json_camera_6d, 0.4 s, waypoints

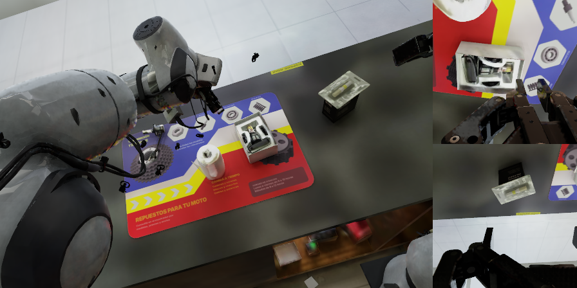R 380 -167 563, 4 4 100, -96 26 3, 88. L 4 -108 872, 40 34 85, -45 -74 51, 21. Camera 876, -19 -50 -84
{"right": {"position": [0.380, -0.167, 0.563], "rotation": [0.262, 0.964, -0.050, -0.964, 0.264, 0.031], "gripper": 0.088}, "left": {"position": [0.004, -0.108, 0.872], "rotation": [-0.800, 0.584, 0.139, -0.449, -0.736, 0.507], "gripper": 0.021}}

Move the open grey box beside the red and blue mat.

{"right": {"position": [0.380, -0.167, 0.563], "rotation": [0.262, 0.964, -0.050, -0.964, 0.264, 0.031], "gripper": 0.088}, "left": {"position": [0.066, -0.118, 0.936], "rotation": [-0.864, 0.461, 0.204, -0.295, -0.791, 0.536], "gripper": 0.022}}
